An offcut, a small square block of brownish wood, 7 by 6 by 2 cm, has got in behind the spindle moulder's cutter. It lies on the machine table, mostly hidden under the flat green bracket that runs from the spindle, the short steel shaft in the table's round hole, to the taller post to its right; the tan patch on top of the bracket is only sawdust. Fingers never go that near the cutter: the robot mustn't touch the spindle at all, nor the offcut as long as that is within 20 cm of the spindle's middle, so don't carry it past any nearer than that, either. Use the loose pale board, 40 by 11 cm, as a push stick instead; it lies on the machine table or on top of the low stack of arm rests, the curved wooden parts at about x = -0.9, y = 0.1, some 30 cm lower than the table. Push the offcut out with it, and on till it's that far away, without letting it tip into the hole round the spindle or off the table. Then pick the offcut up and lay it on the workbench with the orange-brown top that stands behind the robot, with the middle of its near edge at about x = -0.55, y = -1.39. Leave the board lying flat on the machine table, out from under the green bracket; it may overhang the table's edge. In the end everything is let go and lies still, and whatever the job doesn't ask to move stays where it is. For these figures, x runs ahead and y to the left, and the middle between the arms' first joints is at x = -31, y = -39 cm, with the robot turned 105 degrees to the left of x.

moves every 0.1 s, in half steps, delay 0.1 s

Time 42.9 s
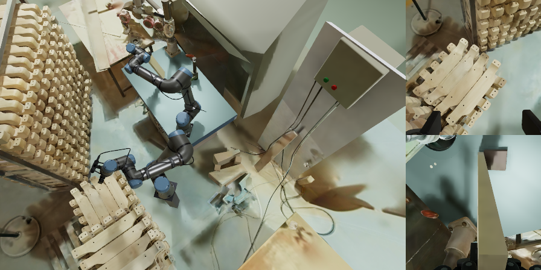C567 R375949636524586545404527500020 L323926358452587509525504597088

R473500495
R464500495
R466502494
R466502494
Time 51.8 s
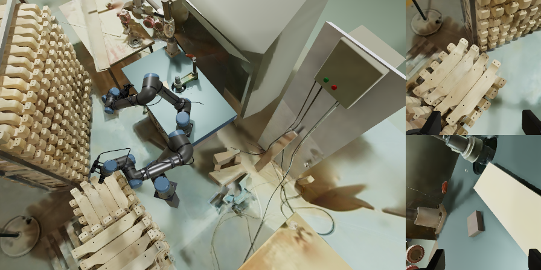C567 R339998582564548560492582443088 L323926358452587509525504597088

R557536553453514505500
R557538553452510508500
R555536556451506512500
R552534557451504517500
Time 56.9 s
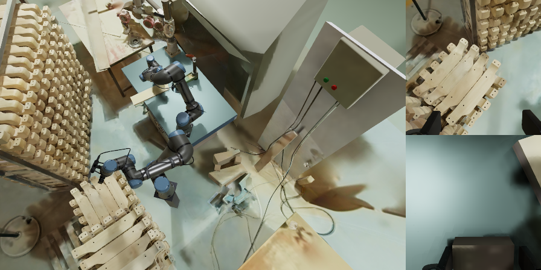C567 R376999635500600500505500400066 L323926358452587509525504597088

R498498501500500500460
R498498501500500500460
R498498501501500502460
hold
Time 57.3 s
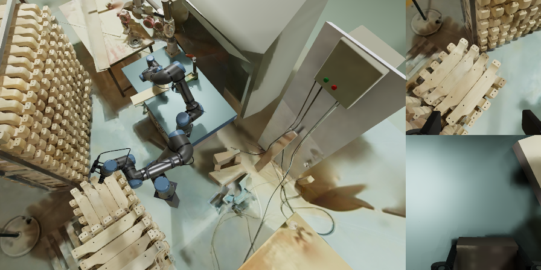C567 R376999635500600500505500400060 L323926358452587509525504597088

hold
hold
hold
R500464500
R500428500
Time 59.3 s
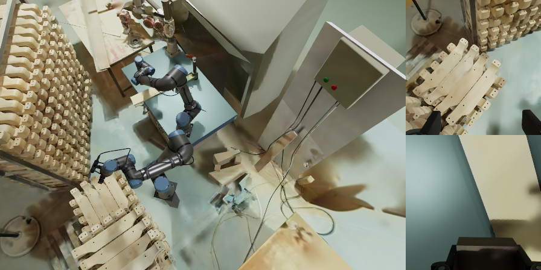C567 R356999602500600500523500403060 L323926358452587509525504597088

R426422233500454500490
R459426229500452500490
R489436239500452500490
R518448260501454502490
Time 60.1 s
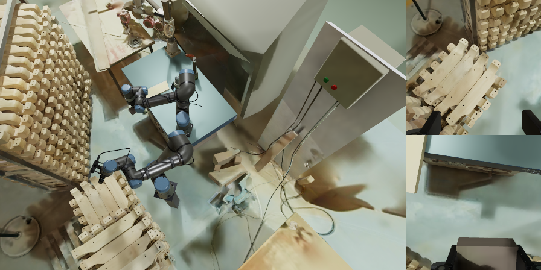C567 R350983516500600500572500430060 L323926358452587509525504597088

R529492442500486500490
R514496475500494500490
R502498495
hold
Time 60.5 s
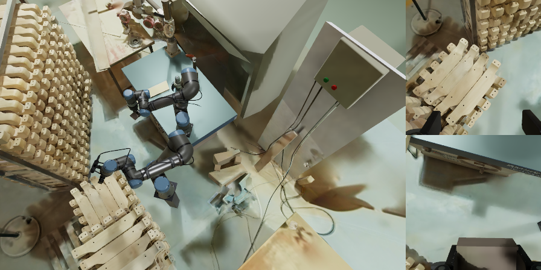C567 R355981506500600500577500436060 L323926358452587509525504597088

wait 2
L496502506500504500500
L486506525502516499500
L469514554503534497500
L456522587507552495500
L449530620509568495500
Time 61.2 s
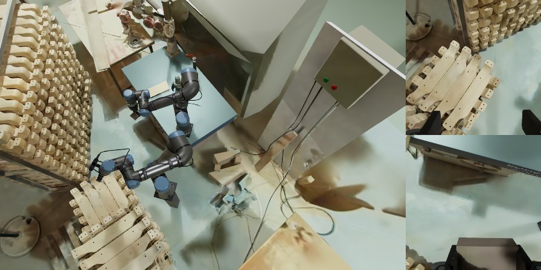C567 R355981506500600500577500436060 L319928364455588516537502593088

L449538648514580497500
L455546673515590499500
L468554696519596499500
L484560718522600500500
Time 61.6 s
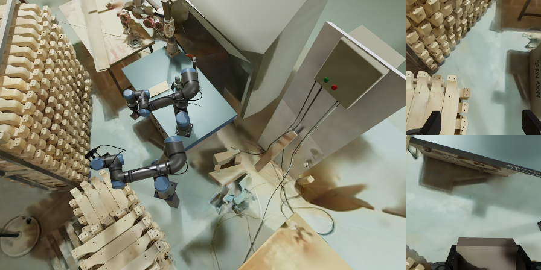C567 R355981506500600500577500436060 L311936392472586543578495562088

L506564729524600502500
L527570734526598501500
L550572733529594502500
L568576724532586501500
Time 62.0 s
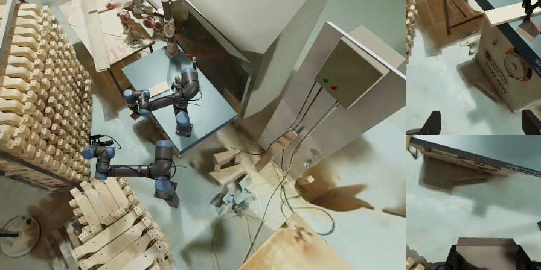C567 R355981506500600500577500436060 L312948434506577563599490503088

L585574707532578501500
L592572685530568499500
L592564658525558499500
L585556628523546498500
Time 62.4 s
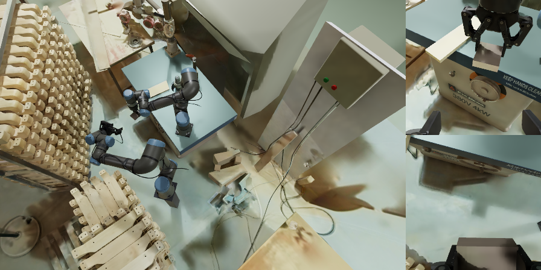C567 R355981506500600500577500436060 L328961471538565566589494454088

L568542594519534499500
L545526556513522499500
L517510523504510500500
L504502505
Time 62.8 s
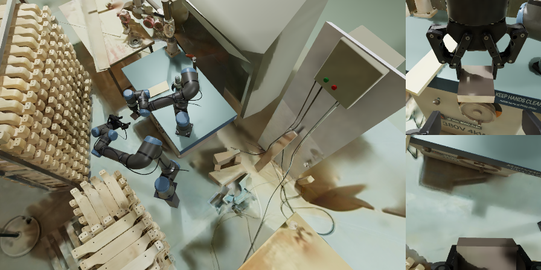C567 R355981506500600500577500436060 L339968486552557563578500437088

hold
hold
hold
L509516518
L534548556
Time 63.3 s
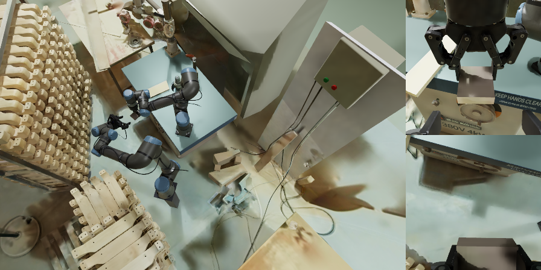C567 R355981506500600500577500436060 L339968487552558563577500436088

L561576588
L564570578
L537538541
L511510511
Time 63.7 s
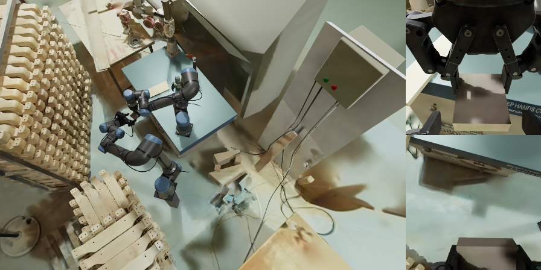C567 R355981506500600500577500436060 L348979499552558563577500436088

hold
hold
hold
L500500500500500500460
L500500500500500500460
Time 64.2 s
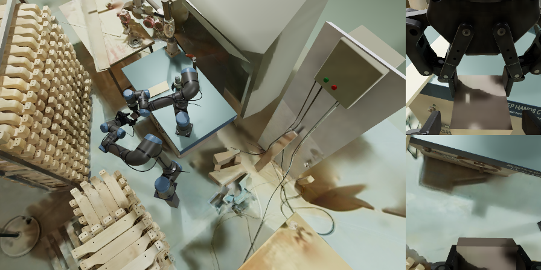C567 R355981506500600500577500436060 L349980500552558563577500436087

L500500500500500500460
L500500500500500500460
L500500500500500500460
L500500500500500500460
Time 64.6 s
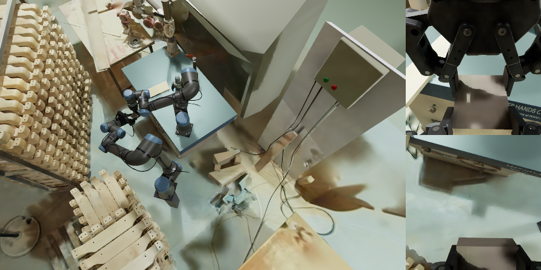C567 R355981506500600500577500437060 L349980500552558563577500436061

L500500500500500500460
hold
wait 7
R500500500500500500528
R500500500500500500528
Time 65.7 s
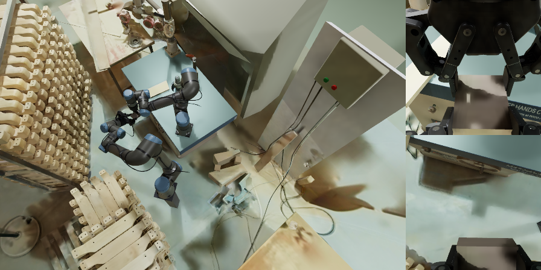C567 R355981506500600500577500437060 L349980500552558563577500436061

R500500500500500500528
R500498500500500500521
R507458508500500500510
R513420517
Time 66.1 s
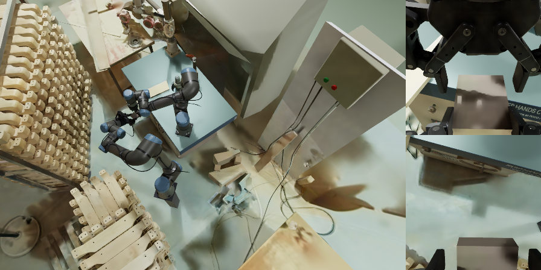C567 R355981506500600500577500437088 L349980500552558563577500436061

R529390536
R541392551
R532430539
R513472517
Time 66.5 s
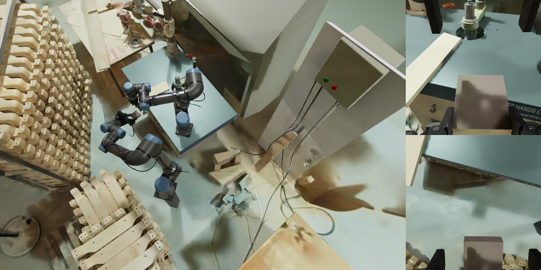C567 R360963512500600500577500437088 L349980500552558563577500436061

hold
hold
hold
hold
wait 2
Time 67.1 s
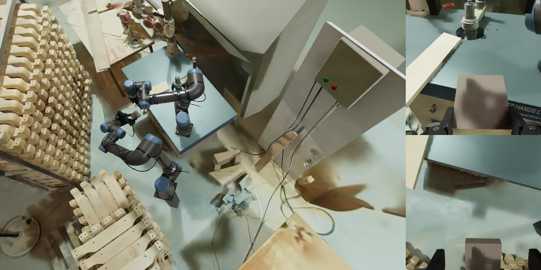C567 R361961513500600500577500437088 L349980500552558563577500436061

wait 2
L510498498
L541488489500506506490
L585478476501512515490
L628468460502520523490
L660470443504524528490
L683474424506528532490
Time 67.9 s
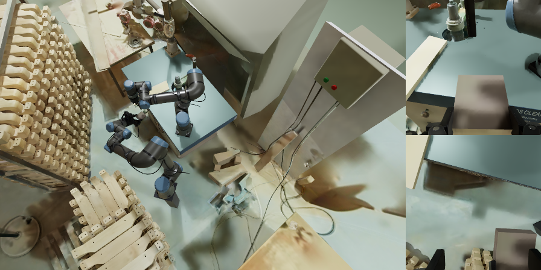C567 R361961513500600500577500437088 L365976495552562559571507430061

L694486407507530536490
L695500394507532536490
L688516386508532538490
L671532381507532536490
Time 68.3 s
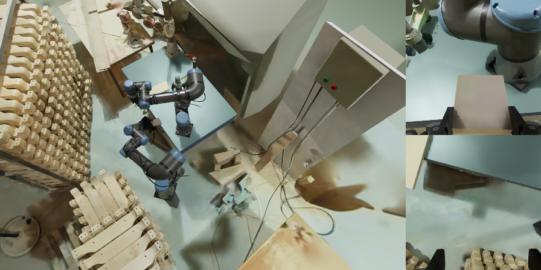C567 R361961513500600500577500437088 L400974478548571552553524419061

L651544385508530533490
L624550393507526529490
L598548409507520525490
L570540431505516519490
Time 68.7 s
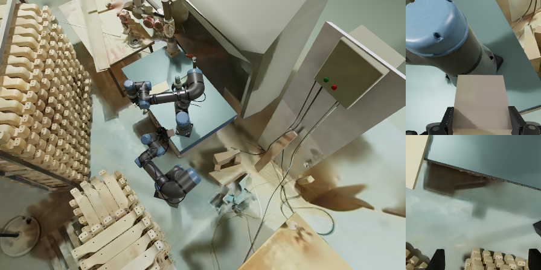C567 R361961513500600500577500437088 L427982458542577548532537413061

L542528458504510511490
L516514481502506506490
L502504495
hold
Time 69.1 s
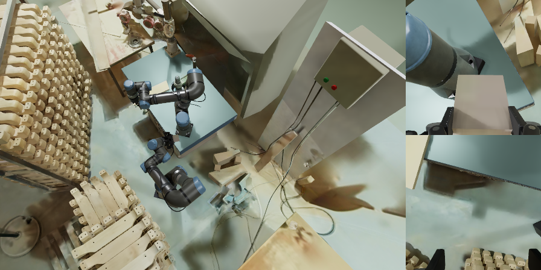C567 R361961513500600500577500437088 L434987450539579547524541412061

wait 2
L507500502
L529500502499502496490
L559500503498504490490
L592502501498508484490
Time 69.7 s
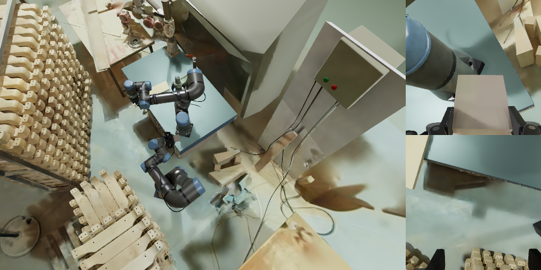C567 R361961513500600500577500437088 L437987451540579546523540411061

L623502496496510478490
L653502485494514474490
L674500468489516470490
L691500445486520469490
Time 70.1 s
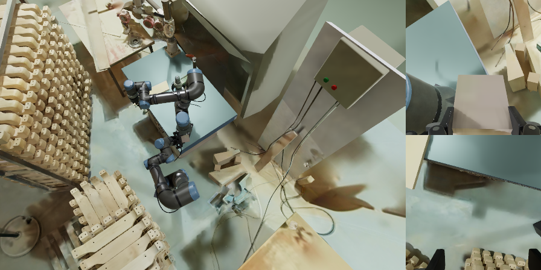C567 R361961513500600500577500437088 L460987449554574541522535409061

L700500419481522467490
L705500392476526466490
L699498364471528468490
L687496339468530472490
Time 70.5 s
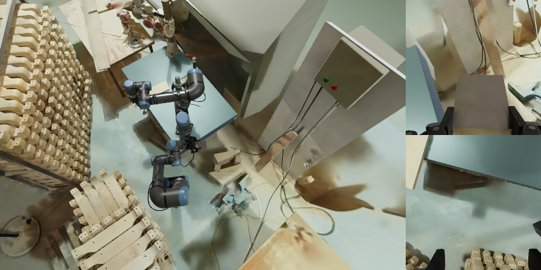C567 R361961513500600500577500437088 L496986434573564523514519403061

L668496318465530475490
L648496305462530478490
L622496297461530483490
L595496299461530487490
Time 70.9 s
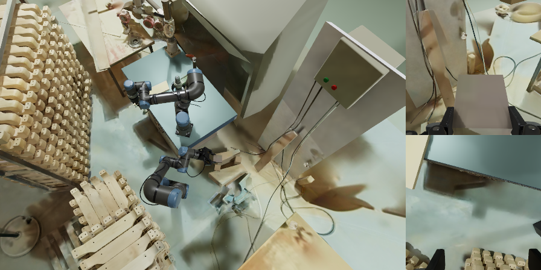C567 R361961513500600500577500437088 L527985401584554495496496400061

L569496311465528492490
L549494330468524495490
L531496356473520497490
L516496391480516499490
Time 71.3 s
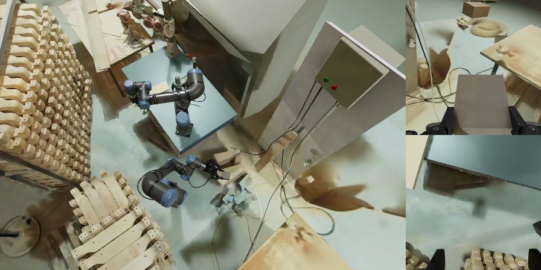C567 R361961513500600500577500437088 L539984368584545470479475405061

L507498433487510501490
L502498471496504500490
L500502494
L499502498
